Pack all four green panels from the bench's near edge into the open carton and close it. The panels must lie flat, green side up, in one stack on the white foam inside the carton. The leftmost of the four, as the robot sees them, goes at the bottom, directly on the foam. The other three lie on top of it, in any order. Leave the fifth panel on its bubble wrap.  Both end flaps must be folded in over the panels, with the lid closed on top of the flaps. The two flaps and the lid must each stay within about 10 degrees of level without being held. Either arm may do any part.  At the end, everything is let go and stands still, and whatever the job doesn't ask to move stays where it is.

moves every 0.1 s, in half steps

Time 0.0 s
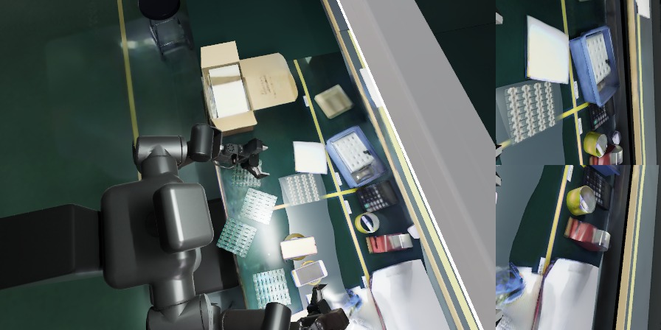C572 R579758212571559538547499412107e468754193 L524757336583556502503499400107e409753330

R480516497501508498479 L501514484501502504489
R461532495501514498479 L502530465500506506489
R443546493502518501460 L504542451499510508472e498496518
R440546490502520501460 L501548448501510511478e503496522
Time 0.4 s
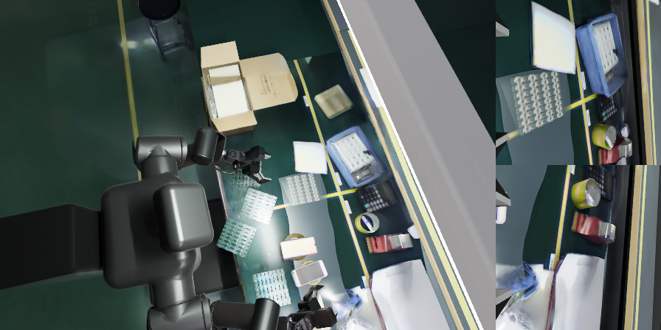C572 R572764210576558530538499407072e456756199 L525763329580560499499499400086e409753332

R439548492502520501470e404494522 L502546450501510511485
R439548492501520504465e412488493 L504542446501510511483
R437550487499520508475 L506544447501508511486
R440548490499518510484 L504544446501510509490e518502517
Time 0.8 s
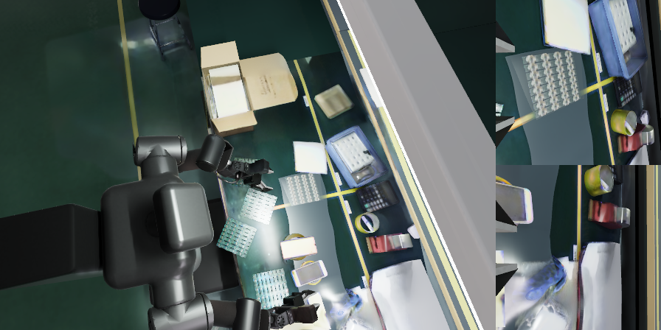C572 R561773209578560519523500403031e440754201 L525772319575566495493500400065e412754333

R441548492497518514489 L504546444501510511491e520502522
R441544494498518518492 L504548446502510511493
R448538497499514516495 L504542451501510509495
R457532496499512515500 L504540453501510509500
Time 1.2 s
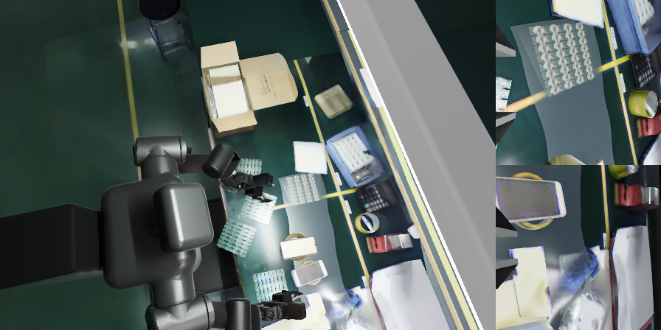C572 R550782207573568509511501401022e433752200 L526781308570571491487500401058e416754335

R461530495499512516500 L504536459501508509500
R468524493497512514500 L503530461502506507500
R476516496499508510500 L502526469502504505500e519502511
R482512498500506506500 L502518477e517498519
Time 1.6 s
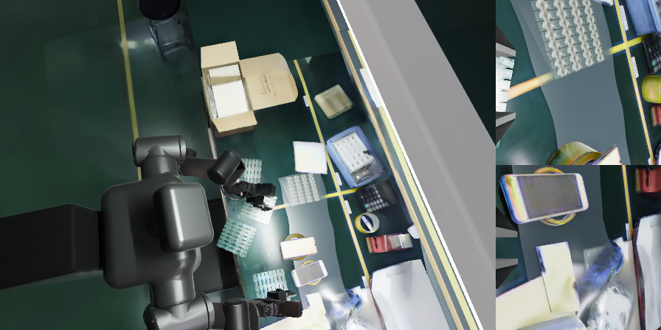C572 R544786206567575503504501400022e432751200 L526786301566574489483500401057e420755335

R486510497500506506500 L502514488501504503500
R486510497500504506500 L501512485501504504500
R489508496499504504500 L501512485
R491508497499504504500 L503510486e513498513
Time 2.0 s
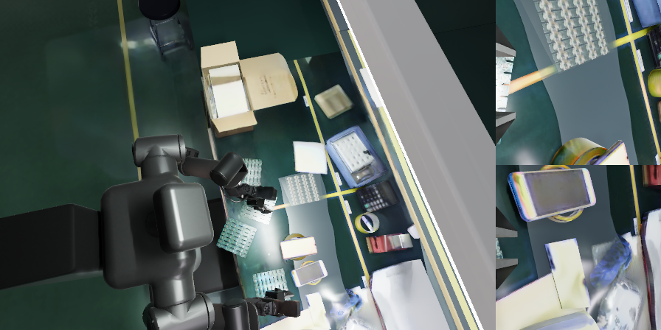C572 R542788206564577501501500400022e431751199 L527789299565575488482500402057e422755336

R490510499e499496485 L501510490499502502500e512498519
R490510499501502504500e500496483 L502510494
R489510494498504506500 L501508490501502503500
R493508496 L501508492
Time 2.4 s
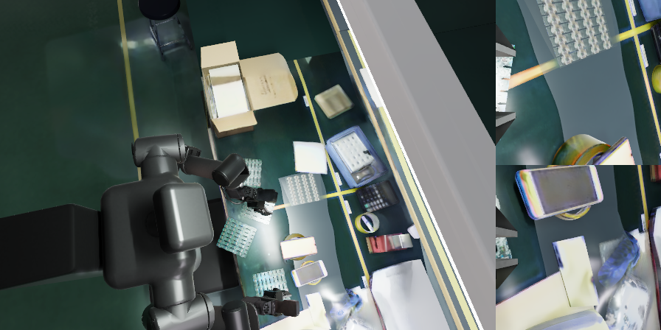C572 R540789206562578499499500400022e431751198 L527790297563576487481500402057e423755337

R498504499e499498489 L501504496e508498513
Re501498485 Le506496515
R498502495
hold
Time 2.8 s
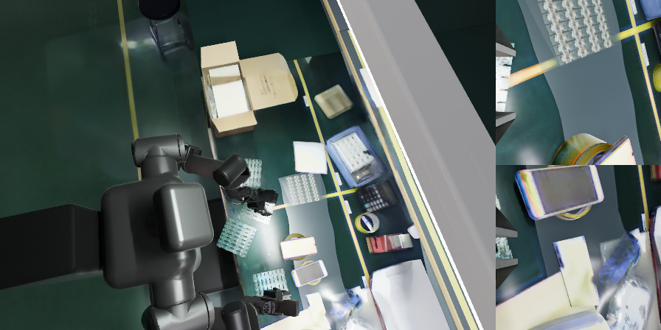C572 R540789206562578499499500400022e431750196 L527791297563577487480500402057e425755339

hold
hold
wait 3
R506508502500494506500 L505506498502502507500
R511514504500488513500 L510514495502502513500
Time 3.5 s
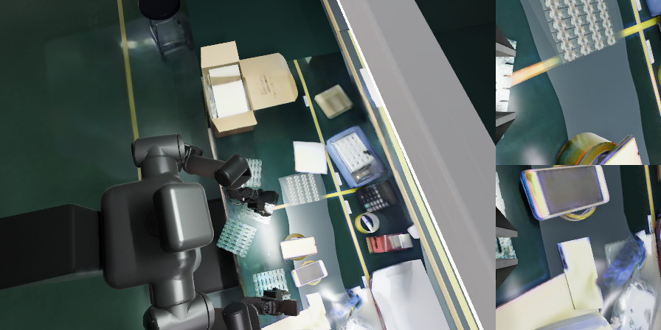C572 R540791206559581501502500400022e434751194 L527792296560579487479500402057e428756337

R524516504498482518500 L523518495504500520500
R528520505497478522500e597506432 L527524496506500525500e585508455
R534520505497476522500e608486395 L532524492505500527500e599498483
R529526495494476523500e605474392 L530526498506500525500
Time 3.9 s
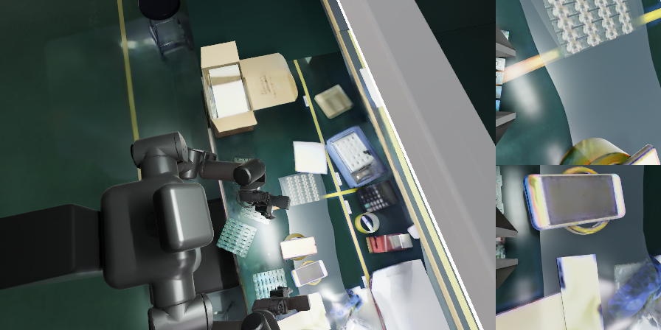C572 R543795209545589508517500402022e450752184 L531797295545589490479500402057e442757331

R524518491495484515500e575476431 L523518502505500516500
R519516494497490509500 L515514499503502510500e540490512
R511518506499490510500 L511516498501502509500e531490515
R513516506499490510500 L511516499504500508500
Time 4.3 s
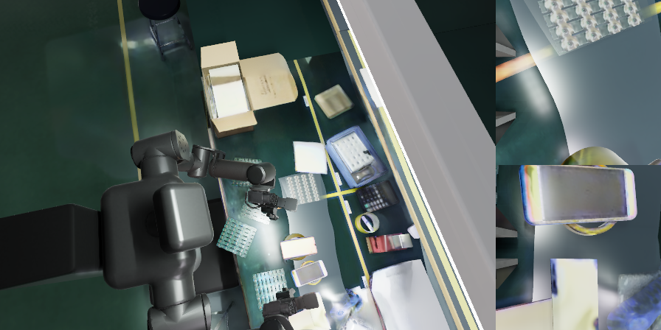C572 R546798208538592509525500403022e460749175 L533800294538592491478500402057e451755332

R511510504498492506500e534480467 L509512499502500505500
R508510501e521478465 L504510495e517490525
R504514499 L504510499e514488539
R501514503 L502512505
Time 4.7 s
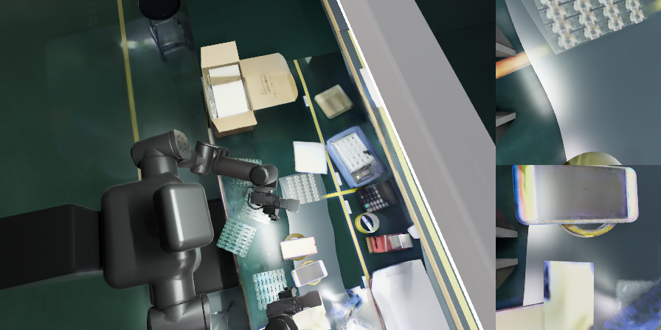C572 R548801208535593510528500404022e465745169 L535803294536593492478500402057e454753336

R503514503e511482474 L503510499
R504510501e514476467 L502508501
R499508497 L499506502e510490527
R496506499 L497506503e509490524
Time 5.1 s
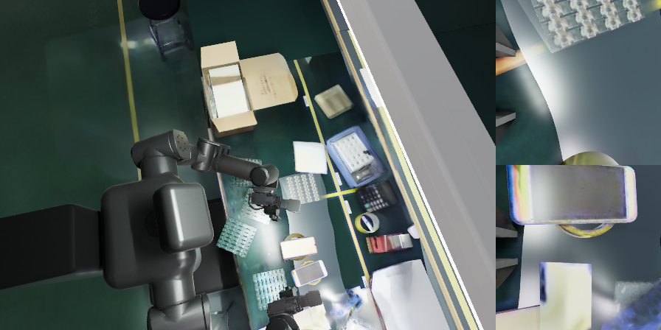C572 R549801209536593510528500404022e466742165 L536803293536593492479500402057e455752339

R496506499 L495508502
R496506499 L495508502
R496506499 L495506502
R496506499 L495506502
R496506499 L495508502
R496506499 L495508502
R496506499 L495506502
R496506499 L495506502
R496506499 L495506502
R496506499 L495506502
R496506499 L495506502
R484504503 L481504512501498503500
R474502508 L469500521501494503500
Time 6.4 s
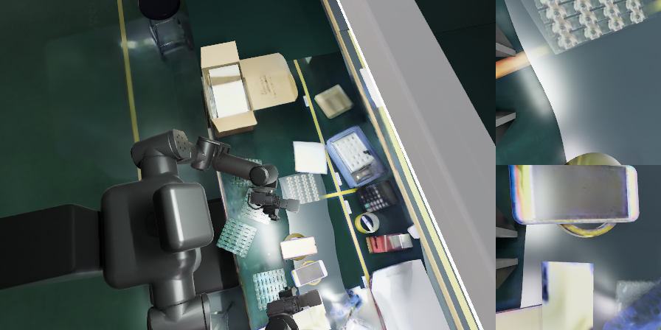C572 R549801208536593510528499404022e466742165 L535803294536593492479500402058e455752340

R461500514 L456500529499492502500
R456500517e479482474 L451502532499492502500e455492552
R455502514501500503500e478474465 L445504532500490500500e451488557
R451506506 L443504529502492501500
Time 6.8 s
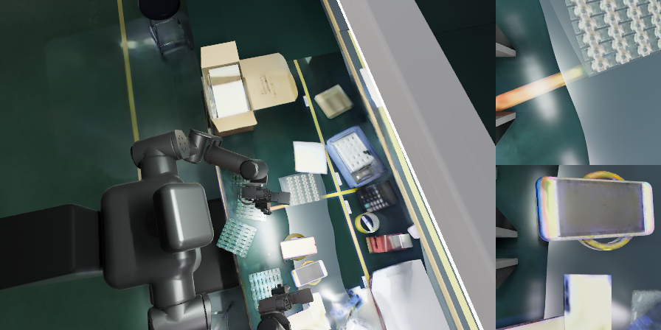C572 R541801211535593510527500404022e461740161 L525803301536593495486500401057e445751348

R451504508 L438500519500492500500
R449502506 L440500520500490500500
R453502503502502501500e462482483 L439502517499490502500
R451502500e460480480 L440502515499490502500
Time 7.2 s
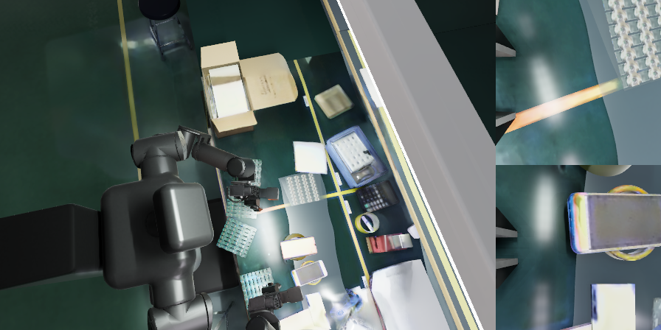C572 R533801212535593510527500404022e454738159 L515803304536593497492500400057e434751352

R453502496 L441500511500492500500
R461502495 L447502507500494500500
R474502495 L463502504
R488486498500500494500 L482486502500498494500
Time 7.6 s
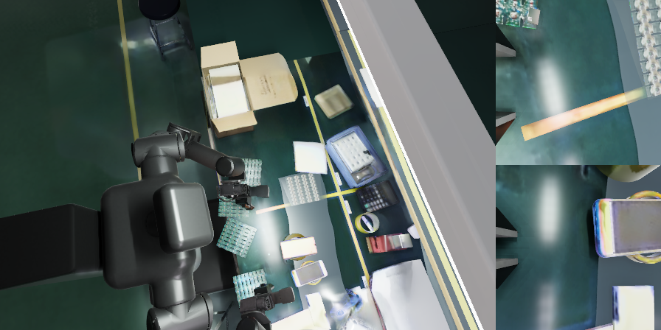C572 R525801211535593510527500404022e448735157 L506803306537593499497500400057e424749354

R496472501503500486500 L494470500500498487500
R497464501506500483500 L499460497500500483500
R496464499505500485500 L501460498498500482500
R496478499501500492500 L499476497499500489500
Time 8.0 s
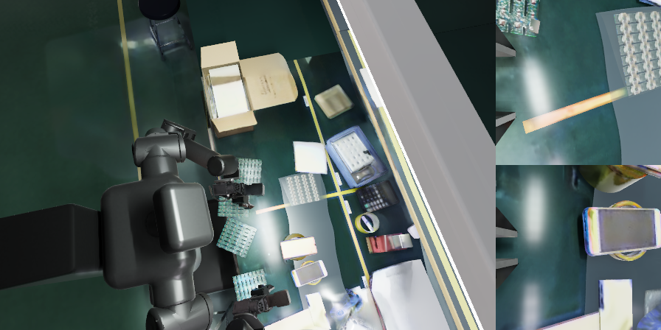C572 R525795211544589512527500404022e441730155 L505796306546589499497500400057e418747356

R498492499 L498490499
hold
hold
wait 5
L511498517499492497500
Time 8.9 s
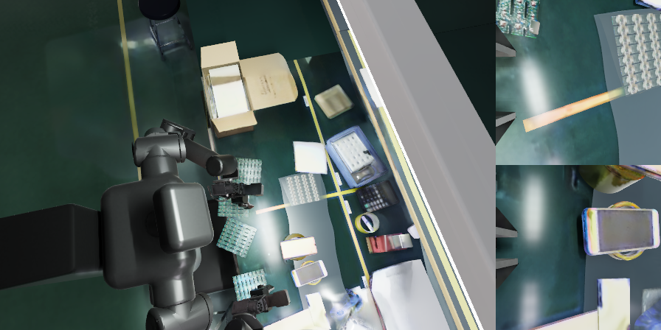C572 R525794211545588512527500404022e440730155 L505796306547588499497500400057e418746356

L520498534499482496500
L530496555501472492509
L534498562501466492509
L524500542501478496507
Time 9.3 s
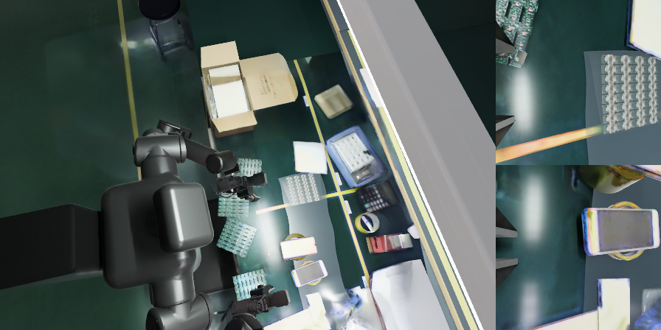C572 R525794211545588512527500404022e440730155 L511795316551586508516500401065e415746355

L523498544502478494506
L530496553501472492500
L523498544502478494500
L519500536501480496500e498512476
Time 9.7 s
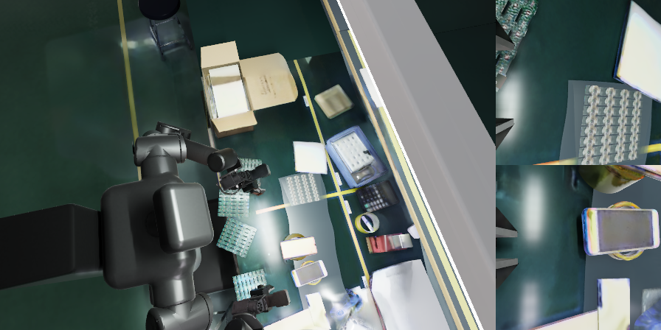C572 R525794211545588512527500404022e440730155 L516794325553583518531500405069e414747353

L521498537502480494500e499514472
L519500536502480494500
L516500529501484496500
L509500518501490498500
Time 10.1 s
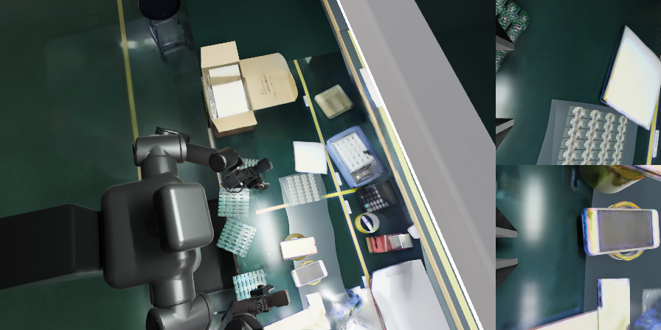C572 R525794211545588512527500404022e440730155 L519793331553581525542500409070e414749349

L509498516501492498500
L509498516501492498500
L510500514501494498500
L508500513501494498500
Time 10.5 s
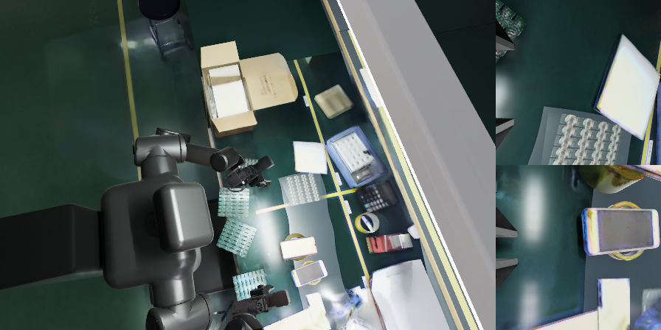C572 R525794211545588512527500404022e440730155 L520793333553581527546500411070e415750348

L508500513501494498500e503508480
L508498513501492498500e503510478
L507500511500494500500
L504502506
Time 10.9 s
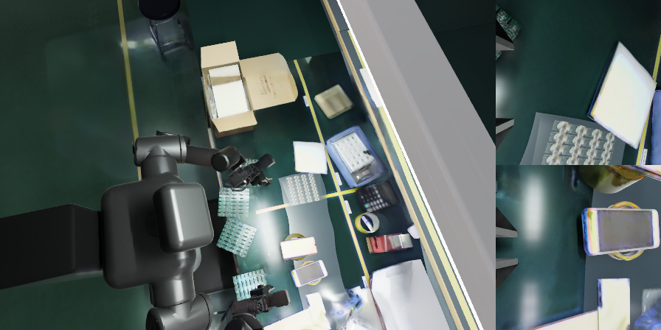C572 R525794211545588512527500404022e440730155 L522793336552580530550500413070e415751346

L503500503
hold
hold
L505508491496502505500
L508516484494504511500
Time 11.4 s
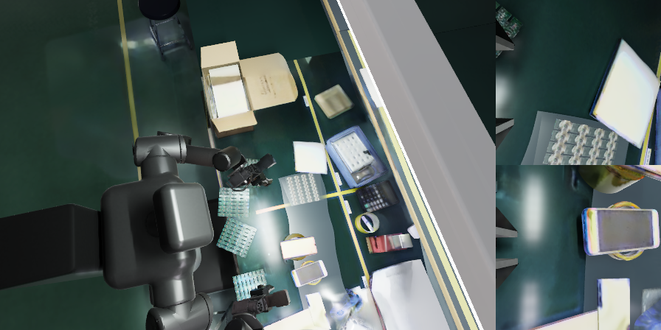C572 R525794211545588512527500404022e440730155 L522794335550582528549500413070e417752345

L513524475492506516500
L516530465488508521500
L521530471490508518500
L521528482491506514500
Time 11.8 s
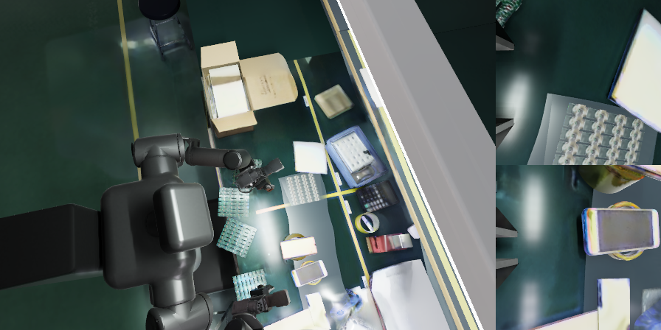C572 R525794211545588512527500404022e440730155 L524799329541589521545500411070e426754343

L513526492496502507500e525506488
L513522500e511504491
L504514501
L502506501
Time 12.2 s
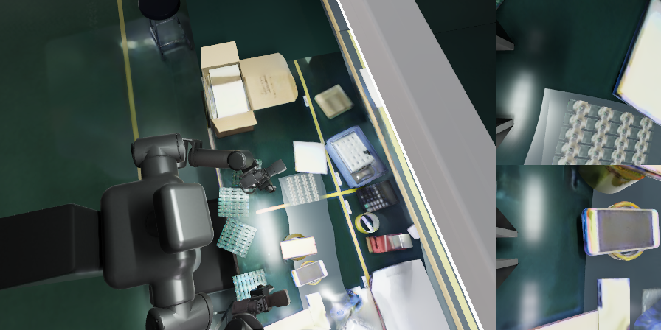C572 R525794211545588512527500404022e440730155 L526803329539590518544499410070e429754342

L487502506
L473502510
L459502515
L454502516
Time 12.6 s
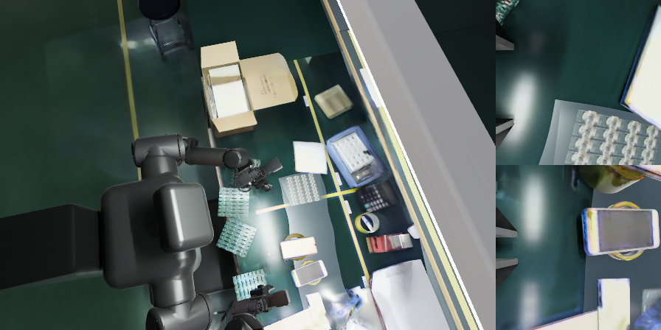C572 R525794211545588512527500404022e440730155 L521803331539590518544499410070e423753344

L449502518
L449502518
L447504520e449486501
L449502520e449486499
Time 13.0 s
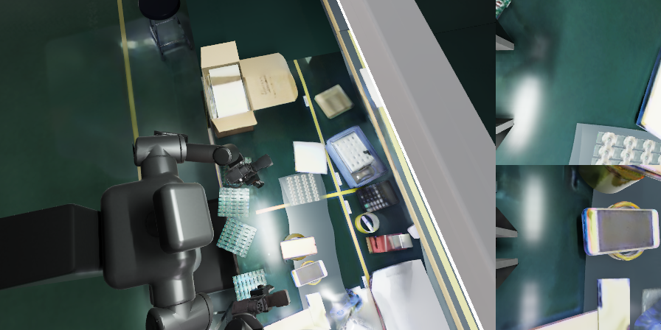C572 R525794211545588512527500404022e440730155 L513803334539590518544499410070e414751346

L447502518499498502500
L449502520
L451502519
L456502519
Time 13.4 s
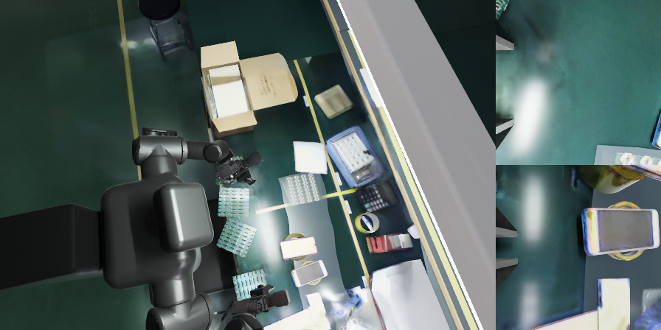C572 R525794211545588512527500404022e440730155 L502803338538590518545499410070e404746348

L471502511
L487488506504498495500
L497472501506498487500
L499464496507500486500
